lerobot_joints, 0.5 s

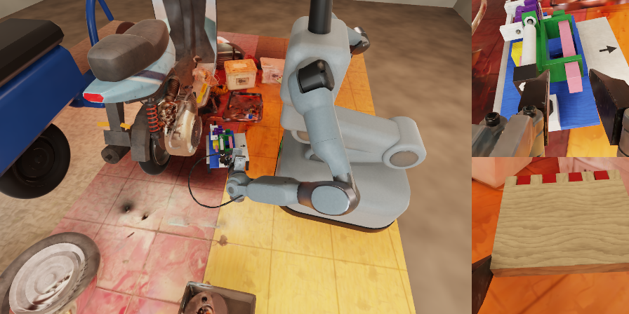R joints 58 -51 -141 71 62 34 8, 74 -732 143, 64 -61 -47, -60 -77 20, 98. L joints 99 -40 -28 -105 -14 -21 46, 266 149 259, 32 -85 -41, -95 -27 -18, 28. Camera 63 880 1126, 16 -63 -76, -97 -25 0
{"right_j1.pos": 58.2, "right_j2.pos": -50.5, "right_j3.pos": -141.2, "right_j4.pos": 70.7, "right_j5.pos": 62.2, "right_j6.pos": 34.2, "right_j7.pos": 7.6, "right_grip.pos": 97, "left_j1.pos": 98.9, "left_j2.pos": -39.8, "left_j3.pos": -28.3, "left_j4.pos": -104.7, "left_j5.pos": -13.5, "left_j6.pos": -20.9, "left_j7.pos": 46.1, "left_grip.pos": 28}

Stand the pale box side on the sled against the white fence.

{"right_j1.pos": 36.4, "right_j2.pos": -44.0, "right_j3.pos": -129.7, "right_j4.pos": 87.1, "right_j5.pos": 37.1, "right_j6.pos": 33.7, "right_j7.pos": 9.3, "right_grip.pos": 56, "left_j1.pos": 98.9, "left_j2.pos": -39.8, "left_j3.pos": -28.3, "left_j4.pos": -104.7, "left_j5.pos": -13.5, "left_j6.pos": -20.9, "left_j7.pos": 46.1, "left_grip.pos": 28}
